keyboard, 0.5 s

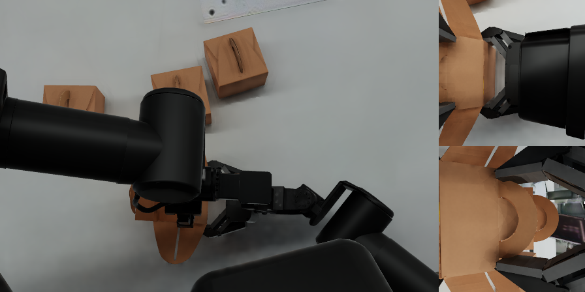R -50 1006 80, -95 31 5, 5 -1 100, 93. L -53 925 80, -1 100 0, -4 0 -100, 68. Camera 1050, 0 98 17, 100 0 0

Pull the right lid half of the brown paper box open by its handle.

R> x5 L> d35 r9 s2 x6
